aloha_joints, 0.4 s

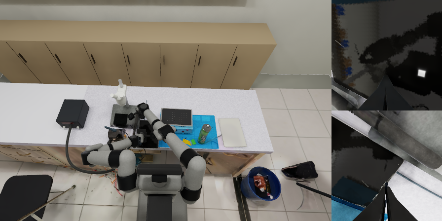R joints -52 -39 -7 -18 -89 4 -76, 531 164 83, 0 0 -100, 86 51 0, 2. L joints -35 59 -70 -121 -11 43 -17, 414 146 20, 49 -16 -86, -87 -3 -49, 0. Camera -188 -28 1312, 54 1 -84, 3 -100 0
[-0.613, 1.030, -1.220, -2.107, -0.184, 0.750, -0.301, 0.00, -0.909, -0.682, -0.125, -0.310, -1.547, 0.068, -1.335, 0.03]

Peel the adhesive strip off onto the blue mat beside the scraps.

[-0.615, 1.030, -1.221, -2.104, -0.170, 0.753, -0.326, 0.00, -0.885, -0.613, -0.434, -0.405, -1.271, 0.129, -1.378, 0.00]
